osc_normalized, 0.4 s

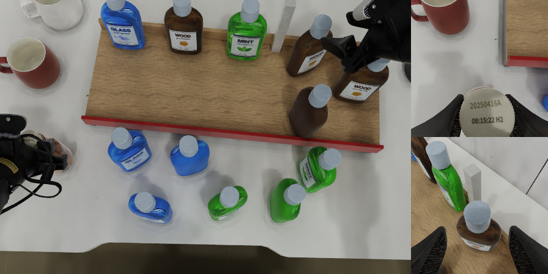R 483 -186 231, 47 59 -66, 77 -64 -2, 61. L 269 314 137, 56 2 -83, 4 -100 0, 38. Camera 101 5 864, 28 2 -96, 9 -100 0

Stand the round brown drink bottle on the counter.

[0.074, 0.091, -0.085, -0.013, -0.013, -0.001, -0.20, -0.008, -0.002, -0.052, 0.011, -0.012, -0.004, 0.56]
